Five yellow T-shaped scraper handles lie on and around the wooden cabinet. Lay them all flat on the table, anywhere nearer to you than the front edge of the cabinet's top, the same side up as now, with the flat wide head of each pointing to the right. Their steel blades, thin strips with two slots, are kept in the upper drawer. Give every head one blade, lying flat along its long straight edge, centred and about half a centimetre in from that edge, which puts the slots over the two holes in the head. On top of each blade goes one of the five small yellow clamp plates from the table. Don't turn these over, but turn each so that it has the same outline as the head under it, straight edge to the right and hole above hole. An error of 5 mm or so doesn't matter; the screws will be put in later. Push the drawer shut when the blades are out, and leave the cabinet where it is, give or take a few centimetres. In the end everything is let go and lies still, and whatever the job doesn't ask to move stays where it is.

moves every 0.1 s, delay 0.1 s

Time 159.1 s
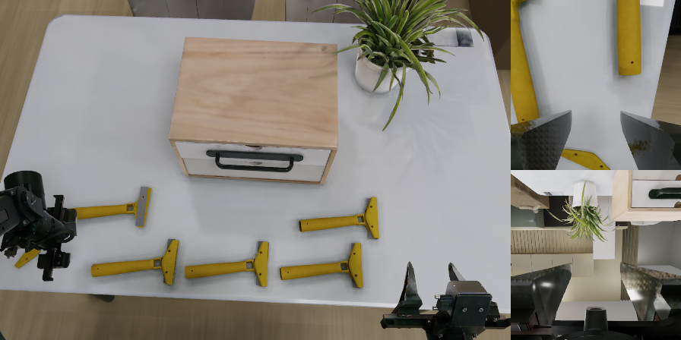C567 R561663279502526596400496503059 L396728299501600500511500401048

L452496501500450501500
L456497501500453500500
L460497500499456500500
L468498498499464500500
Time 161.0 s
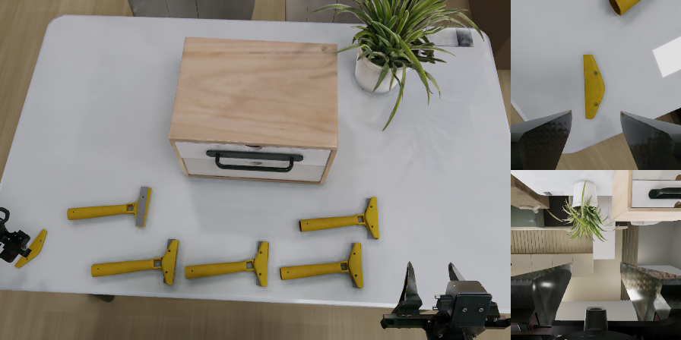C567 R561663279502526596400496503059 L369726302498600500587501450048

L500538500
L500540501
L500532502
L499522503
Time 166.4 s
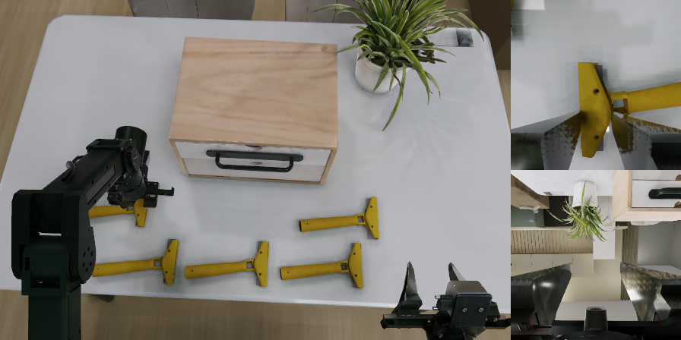C567 R561663279502526596400496503059 L425738325493600496400493505029

L501504502
L501504502
L501502501
L501501501
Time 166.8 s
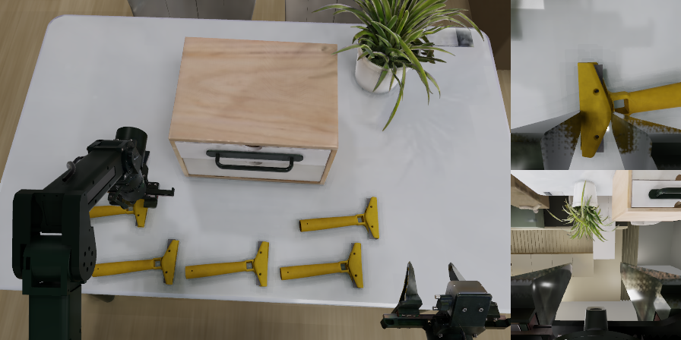C567 R561663279502526596400496503059 L425739325493600496400493505029

hold
hold
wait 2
L500502501
L499503502500501500490
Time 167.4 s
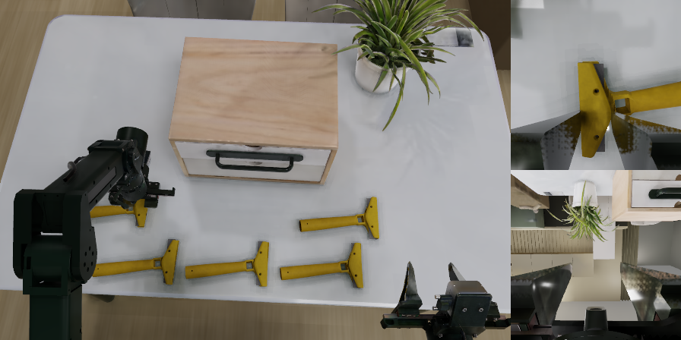C567 R561663279502526596400496503059 L425739325493600497400493505029

L499503501
hold
L499501500500500500514
L499500500500500500508
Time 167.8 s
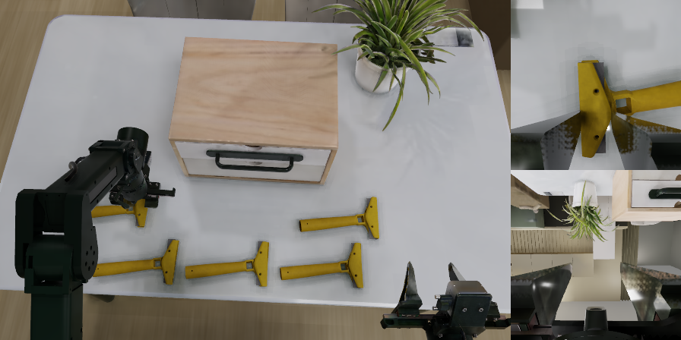C567 R561663279502526596400496503059 L425740326493600497400493506031

hold
hold
L500485499
L501470499
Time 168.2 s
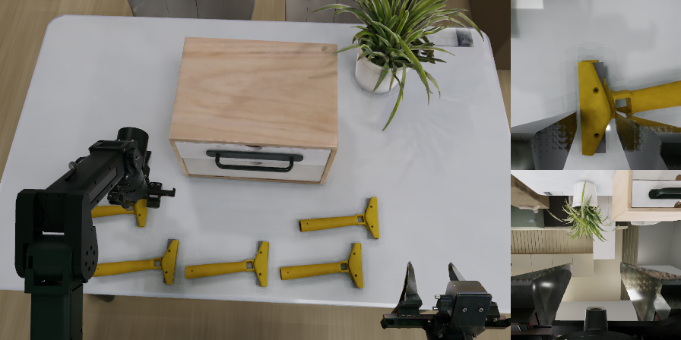C567 R561663279502526596400496503059 L425740326493600497400493506037

L500452490506500499523
L499444480512500498523
L498440475519501498513
L497439477524501497500
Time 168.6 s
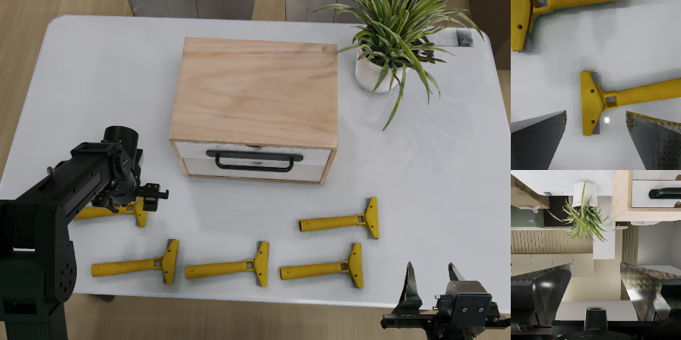C567 R561663279502526596400496503059 L425723319493600505400493506059

L497439475527501496500
L498440473530501495500
L499442472533502496500
L499443472534502496500
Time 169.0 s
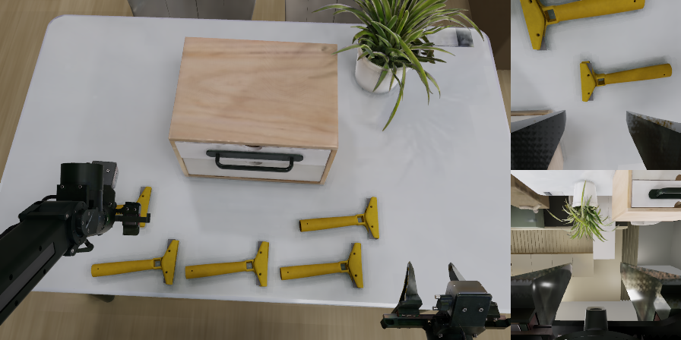C567 R561663279502526596400496503059 L423701307496593537400494504059

L500445472535501496500
L500448471536501496500
L501452472535501496500
L501454472535501496500
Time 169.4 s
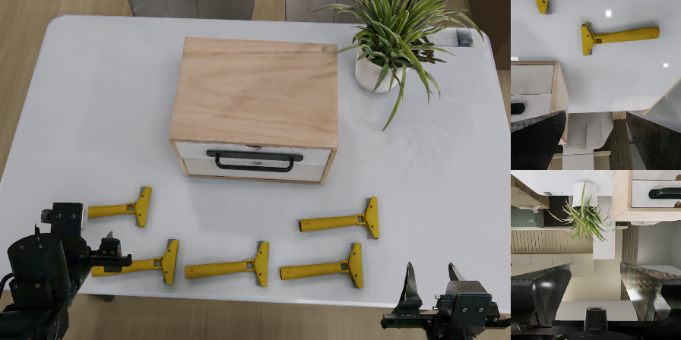C567 R561663279502526596400496503059 L423683294499569573400496503059

L501461475531501496500
L501468478527501497500
L502474482522501497500
L502477484520501498500
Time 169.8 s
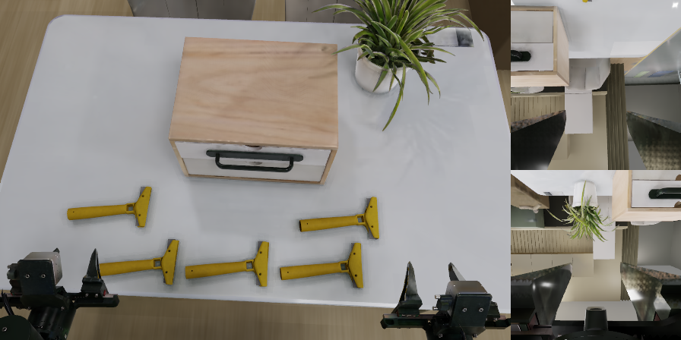C567 R561663279502526596400496503059 L422670285501538593400498502059

L502485491512501498500
L502493497505501499500
L502497499
L502497500
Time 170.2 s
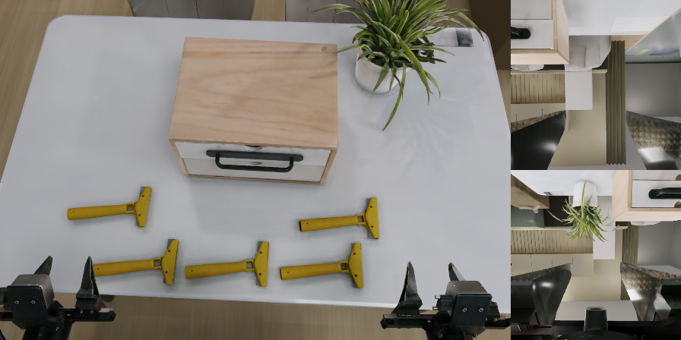C567 R561663279502526596400496503059 L422666282501526597400499502059

L502497500
L502497500
L501497500
L501498500
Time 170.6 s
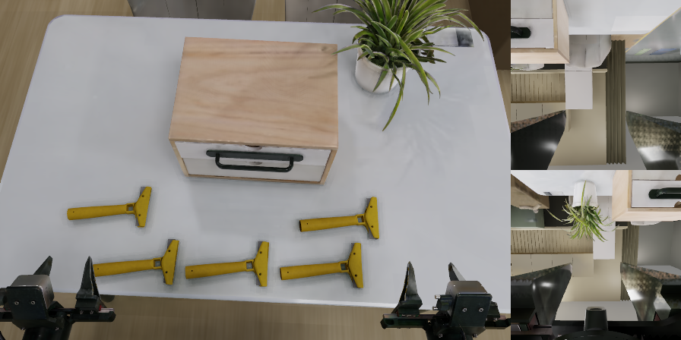C567 R561663279502526596400496503059 L422666282501526597400499502059

hold
hold
hold
hold
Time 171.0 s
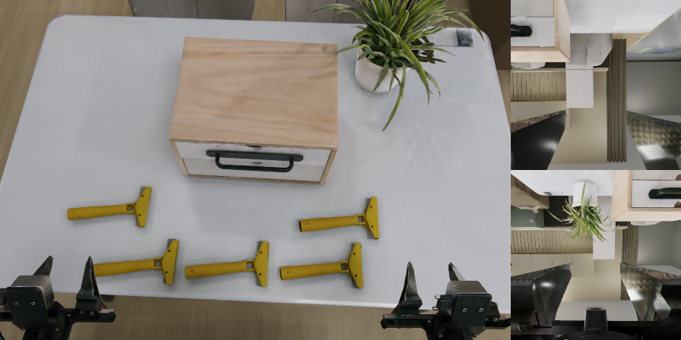C567 R561663279502526596400496503059 L423665282502525597400499502059

hold
hold
hold
hold
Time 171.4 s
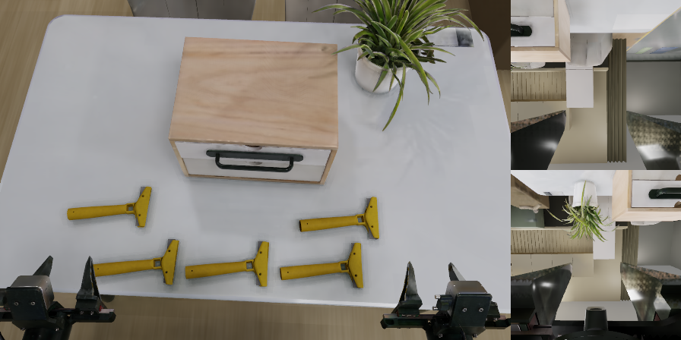C567 R561663279502526596400496503059 L423665282502525597400499502059

hold
hold
hold
hold
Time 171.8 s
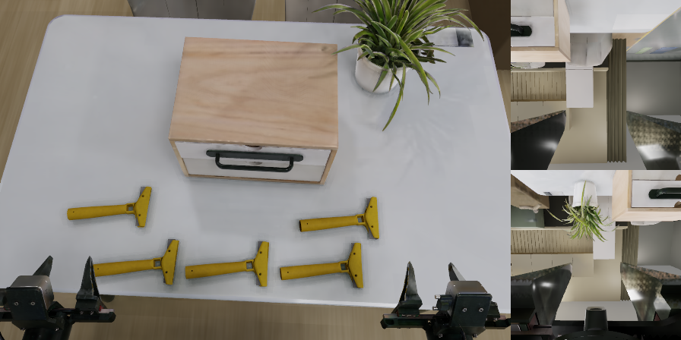C567 R561663279502526596400496503059 L423665282502525597400499502059

hold
hold
hold
hold
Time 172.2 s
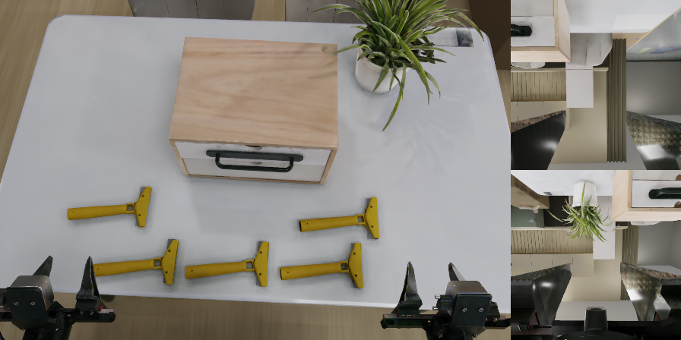C567 R561663279502526596400496503059 L423665282502525597400499502059

done
